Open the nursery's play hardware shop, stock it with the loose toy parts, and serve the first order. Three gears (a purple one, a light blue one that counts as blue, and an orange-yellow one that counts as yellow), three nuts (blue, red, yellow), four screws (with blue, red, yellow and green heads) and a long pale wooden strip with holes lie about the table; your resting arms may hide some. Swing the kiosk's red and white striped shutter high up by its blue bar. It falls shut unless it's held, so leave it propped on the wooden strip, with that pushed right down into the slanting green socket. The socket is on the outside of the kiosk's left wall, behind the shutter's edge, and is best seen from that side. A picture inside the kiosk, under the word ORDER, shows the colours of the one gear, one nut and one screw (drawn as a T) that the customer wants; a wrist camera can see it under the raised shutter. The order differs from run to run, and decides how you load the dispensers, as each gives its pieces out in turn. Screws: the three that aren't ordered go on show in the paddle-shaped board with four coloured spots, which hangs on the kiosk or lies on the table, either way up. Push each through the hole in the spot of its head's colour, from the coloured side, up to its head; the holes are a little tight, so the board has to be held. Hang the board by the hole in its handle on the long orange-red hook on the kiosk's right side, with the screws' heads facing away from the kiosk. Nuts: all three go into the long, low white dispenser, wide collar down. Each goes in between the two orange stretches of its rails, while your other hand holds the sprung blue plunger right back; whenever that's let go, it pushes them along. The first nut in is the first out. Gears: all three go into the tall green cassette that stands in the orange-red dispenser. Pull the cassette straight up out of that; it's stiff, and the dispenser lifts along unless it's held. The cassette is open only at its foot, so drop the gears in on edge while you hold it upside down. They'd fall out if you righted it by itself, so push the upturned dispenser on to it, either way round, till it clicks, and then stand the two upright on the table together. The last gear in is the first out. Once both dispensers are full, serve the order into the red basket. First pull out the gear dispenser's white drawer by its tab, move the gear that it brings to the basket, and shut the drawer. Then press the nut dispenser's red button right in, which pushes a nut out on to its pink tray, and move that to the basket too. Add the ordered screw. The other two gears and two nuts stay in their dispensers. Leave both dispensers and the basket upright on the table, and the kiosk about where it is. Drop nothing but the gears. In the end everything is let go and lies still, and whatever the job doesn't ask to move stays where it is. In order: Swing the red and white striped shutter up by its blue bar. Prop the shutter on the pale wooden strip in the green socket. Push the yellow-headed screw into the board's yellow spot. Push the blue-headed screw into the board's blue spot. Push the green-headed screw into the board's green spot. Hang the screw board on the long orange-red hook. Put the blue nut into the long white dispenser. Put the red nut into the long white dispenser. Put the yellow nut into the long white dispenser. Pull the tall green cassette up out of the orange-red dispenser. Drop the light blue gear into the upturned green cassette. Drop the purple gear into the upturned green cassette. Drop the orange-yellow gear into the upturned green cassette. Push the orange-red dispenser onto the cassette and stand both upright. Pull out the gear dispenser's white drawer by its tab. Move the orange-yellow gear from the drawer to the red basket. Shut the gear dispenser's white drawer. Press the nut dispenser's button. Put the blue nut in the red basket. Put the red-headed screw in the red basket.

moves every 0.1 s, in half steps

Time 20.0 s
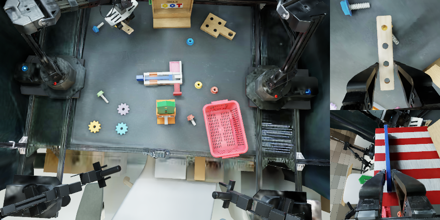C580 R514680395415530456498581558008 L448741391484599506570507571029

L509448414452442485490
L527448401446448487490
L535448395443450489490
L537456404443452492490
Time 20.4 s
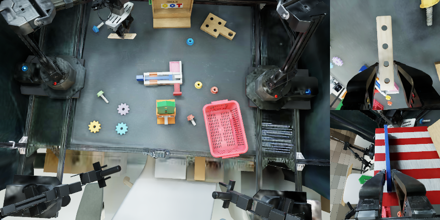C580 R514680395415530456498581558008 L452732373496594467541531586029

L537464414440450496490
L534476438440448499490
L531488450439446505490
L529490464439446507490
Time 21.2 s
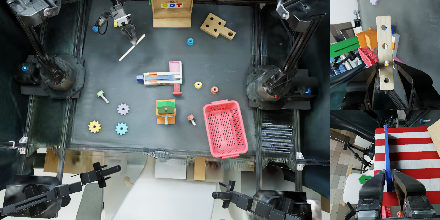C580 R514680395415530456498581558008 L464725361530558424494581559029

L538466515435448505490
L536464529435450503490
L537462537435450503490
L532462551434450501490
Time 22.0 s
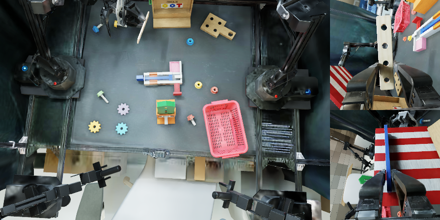C580 R514680395415530456498581558008 L474714378575502434480596479029

L499472604434452491490
L494484601441458491490
L494494594449462490490
L500506572464474491490
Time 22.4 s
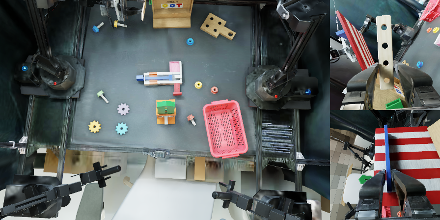C580 R514680395415530456498581558008 L474712397590478462496582443029

L506514553475484493490
L509512533485492496490
L508506521493496497490
L505500511
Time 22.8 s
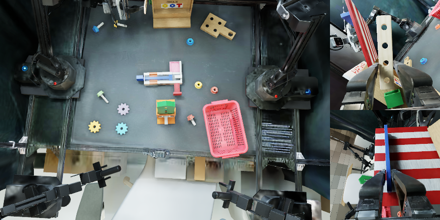C580 R514680395415530456498581558008 L475714402591474468500578437029

L502498506
L502496503
L501496502
L501496502
L501496502
hold
L501496502
L501496502
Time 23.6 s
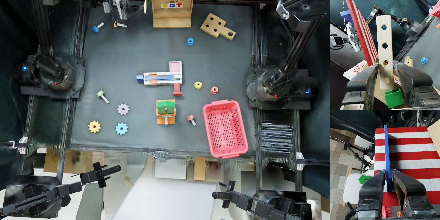C580 R514680395415530456498581558008 L476714403591474468500578437029

hold
hold
L499496498
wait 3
L502498499
L503500500
L508500501
L511502502
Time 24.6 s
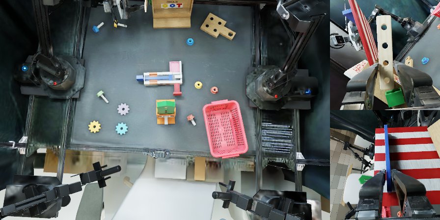C580 R514680395415530456498581558008 L476714404591473469501577436029

L515504504498500501490
L517506503
L517506503
L514510505
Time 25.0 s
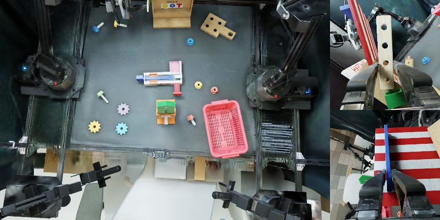C580 R514680395415530456498581558008 L478715404591473469501577436029

L509506506
L505506506
L504502502
L503502500
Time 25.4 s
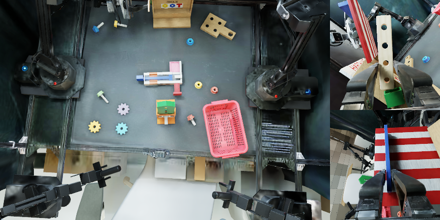C580 R514680395415530456498581558008 L479716405591474469500577436029

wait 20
L502500499
L503502498
hold
hold
hold
hold
L501500502
L501504502
L501506502
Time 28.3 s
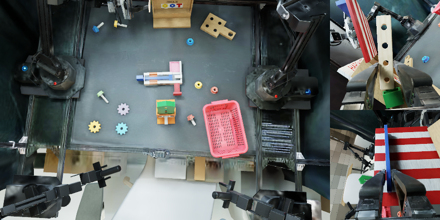C580 R514680395415530456498581558008 L479717405591474469500577436029

L501508502
L501510502
L500510500
L500510497
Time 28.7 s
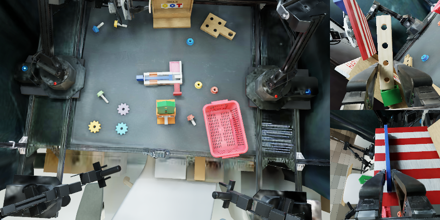C580 R514680395415530456498581558008 L480719405591474469500577436029

L499512496
L501510494
L501506494
L500504493
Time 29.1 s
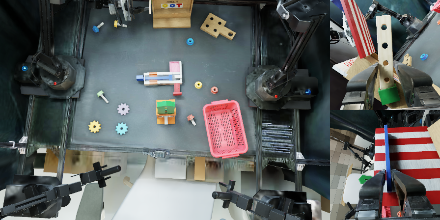C580 R514680395415530456498581558008 L480720405592474469501577436029

L499502496
L499502496
L499500496
L499500496
L499500496
L499502496
L499502496
L499500496
L499502496
L499502496
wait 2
L499502498497500500490
L499502498494500499490
L498504501492500499490
L500504503488500501490
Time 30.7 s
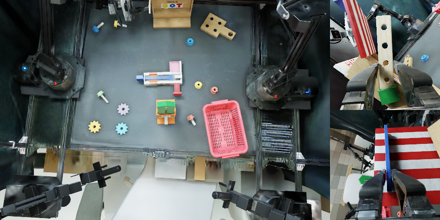C580 R514680395415530456498581558008 L479720405591472470502575434029

L499506506484502502490
L500506507484502502490
L501508509484502502490
L502508513484502502490
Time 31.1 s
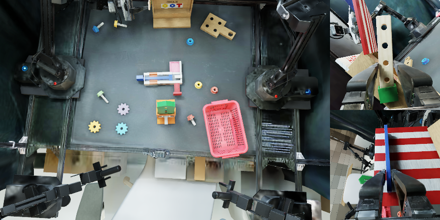C580 R514680395415530456498581558008 L479719407591468473502569428029

L502510513484502502490
L501512514484502502490
L501512512488500504490
L501514512492500503490
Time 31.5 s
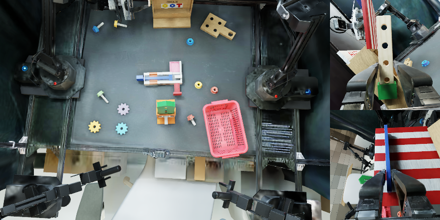C580 R514680395415530456498581558008 L479720409591466475502563422029

L501516514
L501518514
L499518513
L501514512
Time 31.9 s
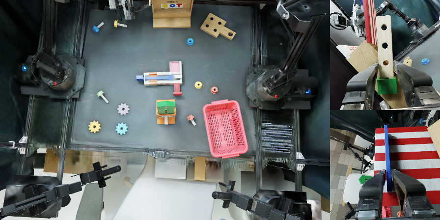C580 R514680395415530456498581558008 L479722410591466475502562422029

L500512510
L499512508
L500510507
L500508507
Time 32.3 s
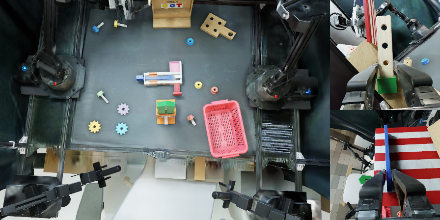C580 R514680395415530456498581558008 L479723411590465475502562422029

L500510507
L500510507
L499506506
L500504503
L500502500
L500500500
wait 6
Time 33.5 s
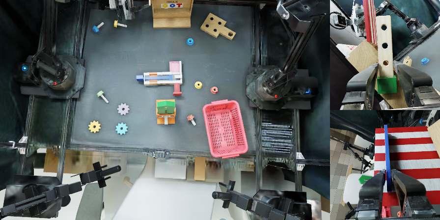C580 R514680395415530456498581558008 L479723411591466475502562422029

hold
hold
hold
L500500500500500500514
L499500498499500498514
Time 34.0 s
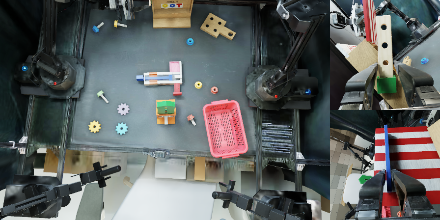C580 R514680395415530456498581558008 L479723410591467475501562421036

L499500498500500500510
hold
L500496503
L500496503
L500496503
L500496503
L500494503
L500494503
L500496503
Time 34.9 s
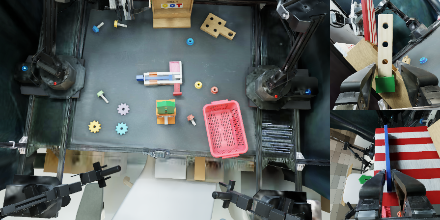C580 R514680395415530456498581558008 L479723410591467475501561421041

L491498504
L483502507
L467512512
L451518518
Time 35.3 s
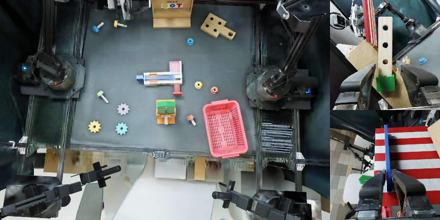C580 R514680395415530456498581558008 L477723411591467474500562422041

L441526521
L438528520
R499500496504500499493 L451524514
R500504493507500500493 L463520510
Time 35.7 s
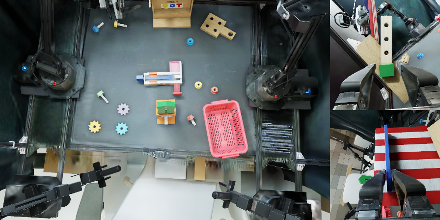C580 R514680395415530456498581559008 L468726414591467475501562422041

R499508486514500499493 L481516504
R500514480519500499493 L490512503
R500518473522500499493 L494510502
R500520473524500500493 L496510501
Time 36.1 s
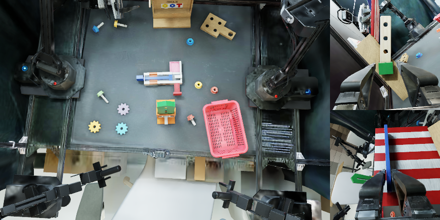C580 R514682391415536460498573569008 L467727414591467474501562422041

R499522471527500500493 L494510502
R500522473527500500493 L494510502
R498524474526500498493 L494510502
R500526476524500500493 L495508504
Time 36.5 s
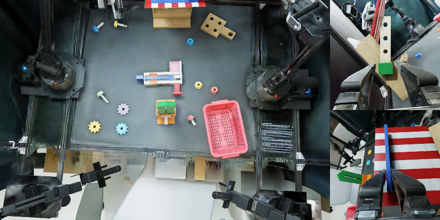C580 R514685388415541466498561579008 L466727414591467474501562422041

R499524478524500500493 L495508504
R500522483522500499493 L497506502
R499518486514500499493 L497504502
R500514490510500500493 L497506502
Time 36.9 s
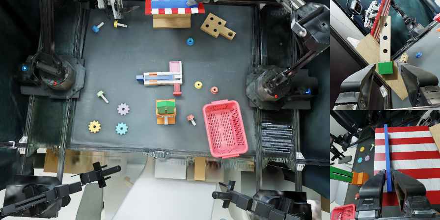C580 R514689384416546473498548588008 L466727414591467475501562422041

R500508493 L497506502
R499504496 L497504502
R499504498 L497504502
R499504498 L497504502
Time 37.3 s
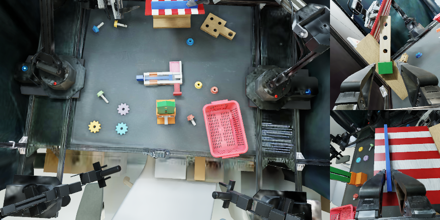C580 R514689384415546474498547588008 L466727414591467475501562422041

R498504497499500498523 L497504502
R499504498499500498523 L497504502
R498502497500500500517 L497504502
R501498502 L497504502
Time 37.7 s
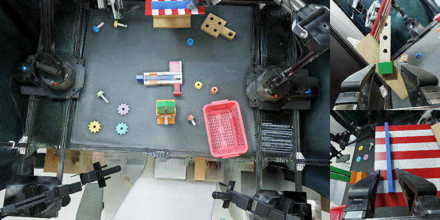C580 R514690383416547473498547588029 L466727414591467475501562422041

R500496503 L497504502
R501494504 L497502502
R501494504
R502494503
R501496504
R500496503
R501494504
R501496504
R501496504
R507492507
R513490508
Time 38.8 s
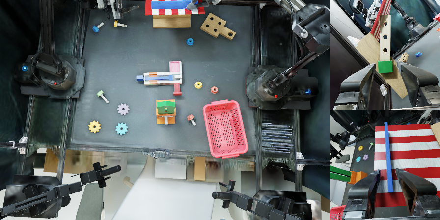C580 R514690383416547473498547588029 L466728414591467475501562421041

R524482512
R535476517
R543470525
R544468527
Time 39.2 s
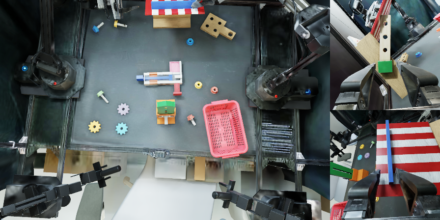C580 R519688384416547472497548588029 L466728414591467475501562421041

R535470521
R527474520
R515480517
R508484514
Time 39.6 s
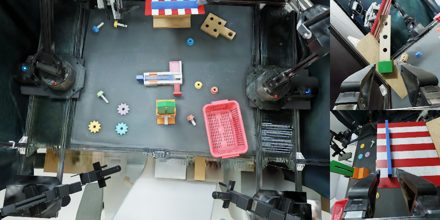C580 R523686385416547472498548588029 L466728414591467475501562421041

R505486511
R505488511
R505488514
R505488514
R505488514
R505488514
R505488514
R505488514
R505490514
R505488514
R503490510
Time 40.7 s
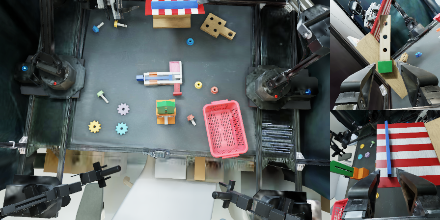C580 R523685386416547473498547588029 L466728414591467475501562421041

R503492508
R503492508
R503492508
R501492509
R503492508
R502494506
R501494504
R502496506
R502496506
R501496504
R500496503
R500496503
hold
R500496503
R500498503
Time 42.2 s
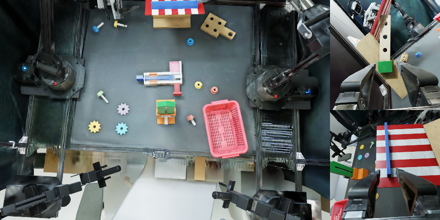C580 R523685386416547473498547588029 L466728414591467475501562421041

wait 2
R504488509499502506500 L502496489507504503500
R509476516498504511500 L499494478515508504500
R522480531501508519506 L497486458533514508500
R532492541505508524506 L495480442545520512500
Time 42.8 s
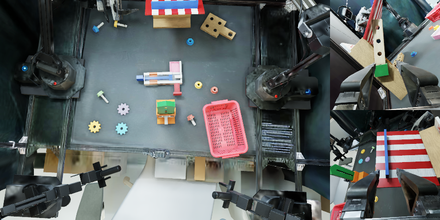C580 R525681390411540476497546589033 L466727409590474466494571430041

R545534549509512526507 L487482431557524513500
R553572553510516525505 L480488425562528514500
R563606553512522521507 L472492427567530513500
R568622547513526518505 L467498430568532515500
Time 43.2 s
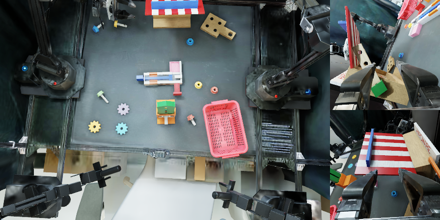C580 R535692399405528489499535594041 L462726397584498445479591464041

R577628535512530513507 L458504439568532512500
R579628524513532511505 L454510444568534512500
R584628513514534505506 L447514454565534512500
R584628501514536499500 L443516459565534512500
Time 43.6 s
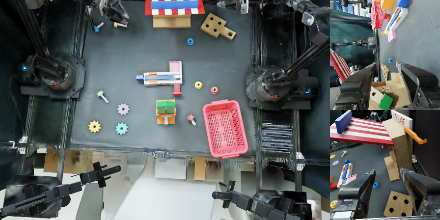C580 R550713404403522511515522596049 L453727388570529435469595509041

R588626485514538495505 L438520469565536512500
R588626471511538492500 L435520475564536510500
R586622452508538484500 L434522491563538511500
R583618437506536481500 L435524503563540511500
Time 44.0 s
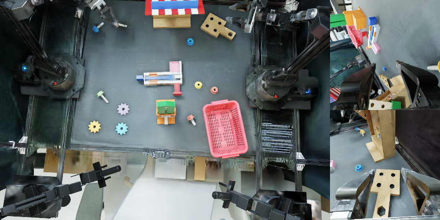C580 R566732401410526536538507592052 L442730385553558438472581552041

R565608433502530479500 L447532529564540513500
R548594433499526481500 L458540548564542513500
R520576446495516486500 L477544574563544511500
R503564460493510493500 L488546593563546511500
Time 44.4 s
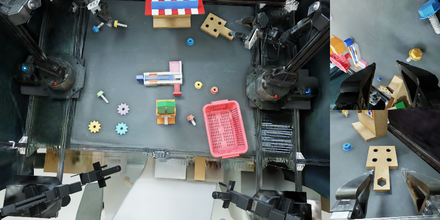C580 R574746394420534550552497585052 L434737393534582454485553584041

R490544473493502497500 L495550585551542510500
R484532477493498500500 L497552574543536508500
R481520474492496503500 L500552547527526507500
R484512475492494503500 L503550525516516505500
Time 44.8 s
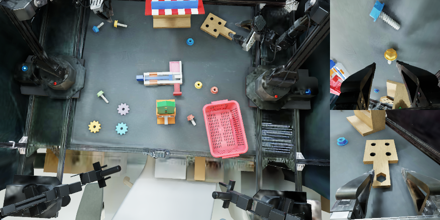C580 R574751394422535552554497584052 L433744403523592468499533594041

R487506475492494503500 L505538511510508503500
R487506475494494502500 L504530502
R488506477494496502500 L503518498
R488506477494496502500 L502512499
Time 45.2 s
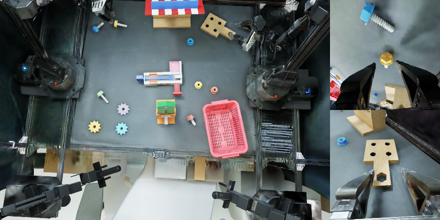C580 R574751394422535552555498584052 L433749404521593471501529596041

R488506477494494502500 L504508499
R487506475494494502500 L503508498
R487506475494494502500 L503508498
R488504477495494504500 L502506499
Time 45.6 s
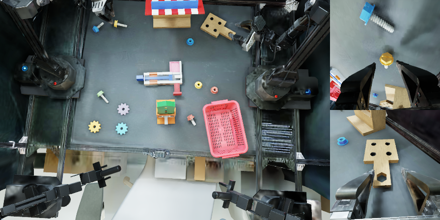C580 R574751394422536551554498584052 L433749404521593471501529596041

R488504477495494504500 L503506500
R488504477497496502500 L503506500
R488506477494496502500 L503506498
R488506477494496502500 L503506498
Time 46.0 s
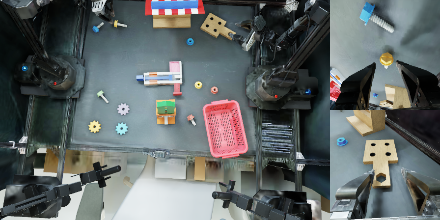C580 R574751394422535552555497584052 L433749404521593471501529596041

R488506474494494502500 L503506500
R486506473494494502500 L503506498
R487506475494494502500 L502506499
R488506474494494502500 L504506499
R488506474494494502500 L503506498
R491502481497496502500 L503506498
R493498487498496501500 L504506499
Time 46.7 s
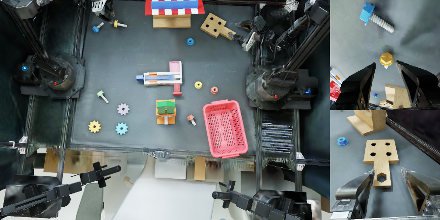C580 R574751394422535552554497584052 L433749404521593471501529596041

R493498487 L503506500
R492502486 L502506499
R491504484 L504506499
R491504484 L504506499
R493504483 L503506500
R491504481497496502500 L503506500
R491504481495496504500 L503506500
R493504483 L503506498
R493504483495496504500 L504506499
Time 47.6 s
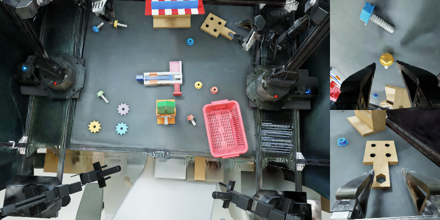C580 R574750394422535552554496584052 L433749404521593471502529596041

R493504483 L503504500
R493504483 L502504499
R493504483 L503504500
R494506485 L503504500
R494506485
R493506483
R493506483
R493504483
R493504480
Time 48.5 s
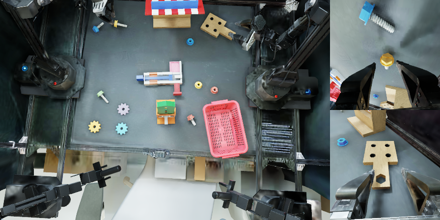C580 R574750395422534552554496584053 L434750404520594471502529596041

R493506483
R493504480
R493504483
R493504483
R493504480
R493504483
R493506483
R493504480
R493504480
R493506483
R493504483
R489510478 L500506500
R485516479494498502500 L502510499
R477526475494498502500 L502520496500502500500
R468534469492494503500 L504528492
